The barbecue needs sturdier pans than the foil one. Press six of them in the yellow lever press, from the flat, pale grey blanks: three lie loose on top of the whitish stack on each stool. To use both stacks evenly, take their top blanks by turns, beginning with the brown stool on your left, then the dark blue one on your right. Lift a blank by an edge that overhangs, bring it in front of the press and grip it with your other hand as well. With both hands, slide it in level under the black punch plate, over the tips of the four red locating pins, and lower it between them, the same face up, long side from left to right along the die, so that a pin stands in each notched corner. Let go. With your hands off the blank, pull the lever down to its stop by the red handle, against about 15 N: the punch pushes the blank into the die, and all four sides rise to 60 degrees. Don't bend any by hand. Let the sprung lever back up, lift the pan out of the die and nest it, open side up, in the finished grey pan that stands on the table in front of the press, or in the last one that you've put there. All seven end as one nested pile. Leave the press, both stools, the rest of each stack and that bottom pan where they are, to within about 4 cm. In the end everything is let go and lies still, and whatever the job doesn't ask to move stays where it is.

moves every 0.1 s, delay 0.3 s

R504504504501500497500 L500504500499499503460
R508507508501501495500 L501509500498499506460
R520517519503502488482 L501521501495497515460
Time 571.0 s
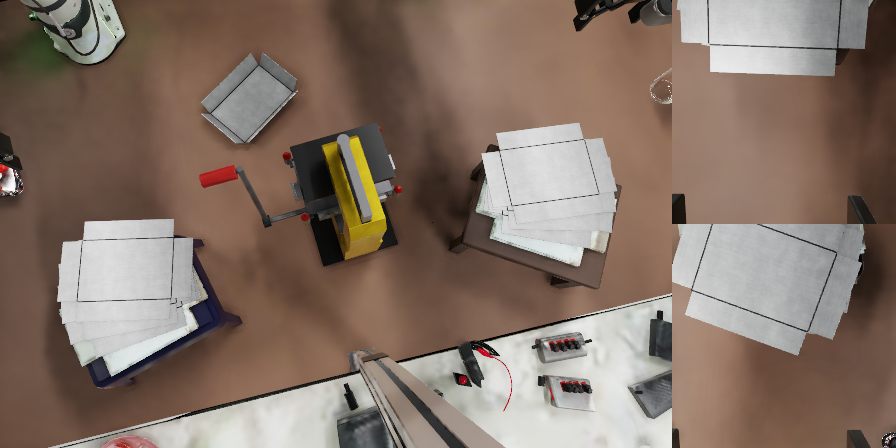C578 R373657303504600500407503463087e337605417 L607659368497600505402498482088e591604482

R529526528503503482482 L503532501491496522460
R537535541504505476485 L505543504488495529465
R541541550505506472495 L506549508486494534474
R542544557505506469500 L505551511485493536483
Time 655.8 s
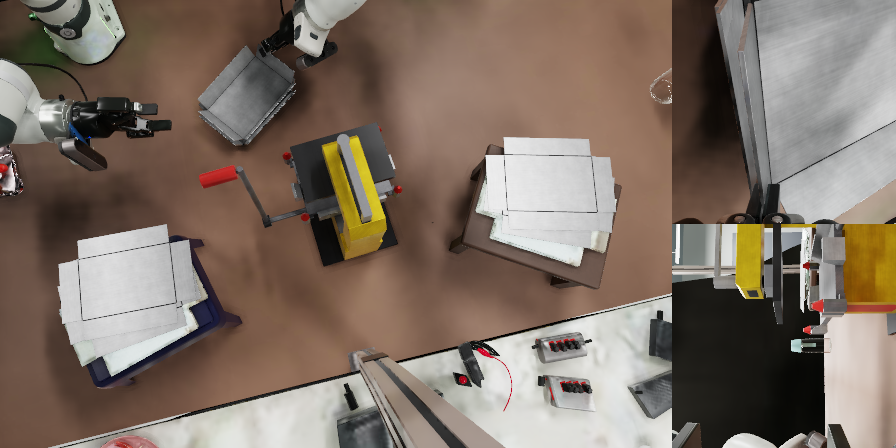C578 R412712353600500504500600500069e334608409 L452754418434575503444452432003e555621457

hold
L501497501
L501497501
L501497501
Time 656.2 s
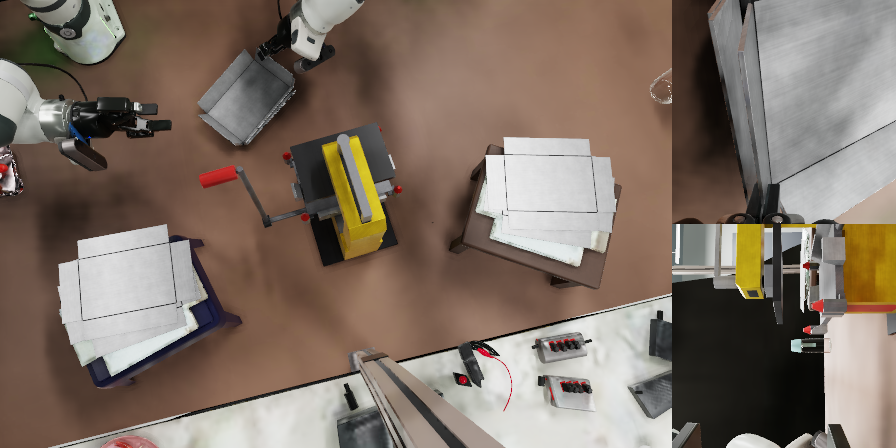C578 R412712353600500504500600500069e334608409 L451757417434575503443453432003e553623455

L501497501
L501497501
L501497501
L501497501
L501497501
L501498501
L501498501
L502499502
L502500502
L502501502
L502501502
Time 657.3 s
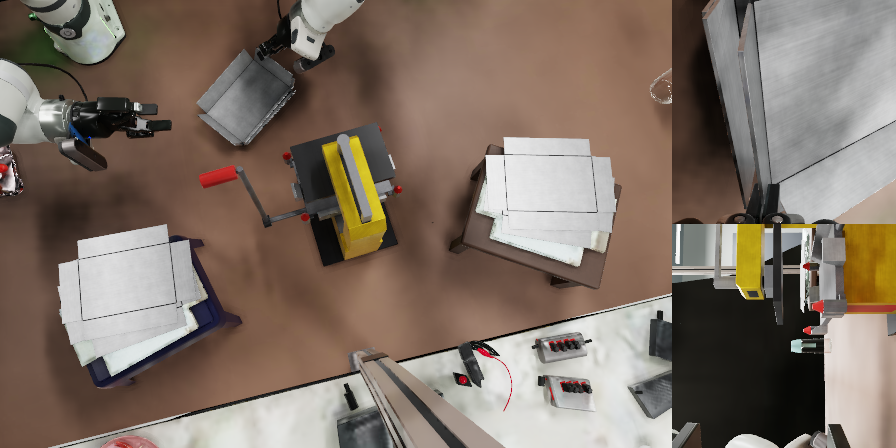C578 R412712353600500504500600500069e334608409 L451756417434575503444453432003e553623456

L502501502
hold
hold
hold
hold
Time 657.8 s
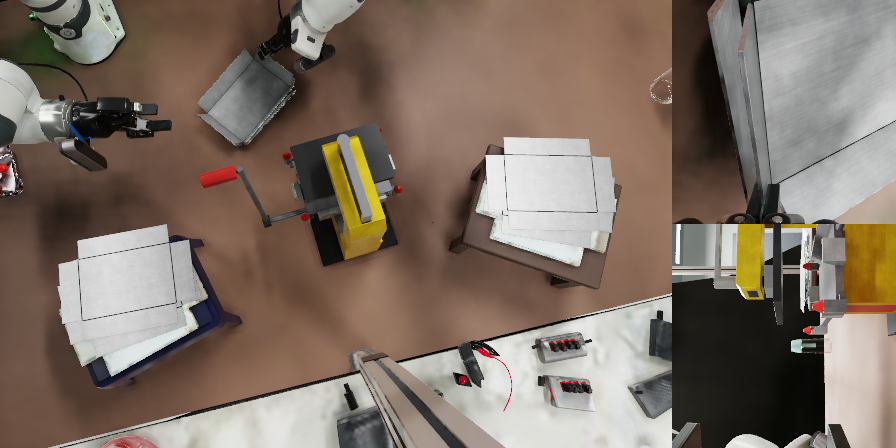C578 R412712353600500504500600500069e334608409 L451756417434575503443453432003e553623456

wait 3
L500499500500500501514
L500499500500500501513
L500498500500500501513
L501498500500500501509
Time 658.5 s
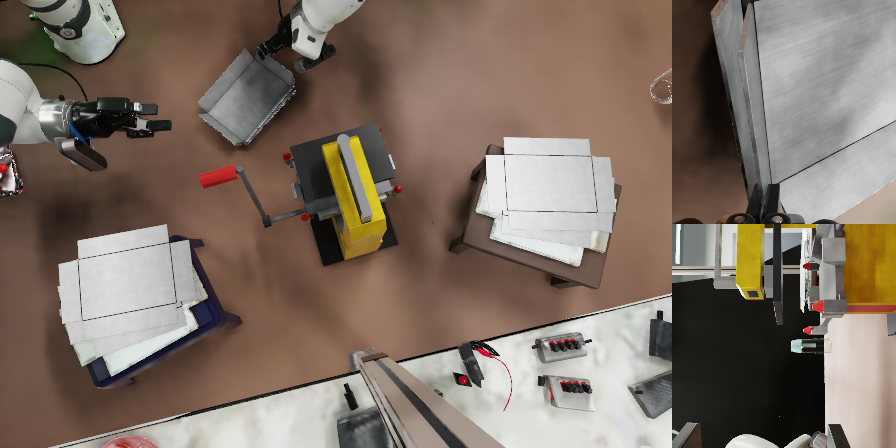C578 R412712353600500504500600500069e334608409 L452756417434575503443453432003e553623456

L504497500
L507495500
L515486499
L521478499
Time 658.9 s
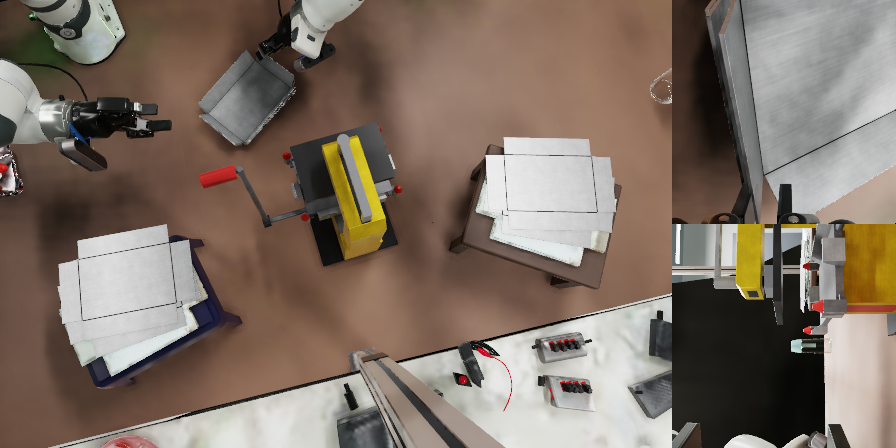C578 R412712353600500504500600500069e334608409 L451755417434575502443453433017e554622457

L531466497
L538458495
L551457491499500503515
L561460490497500504515
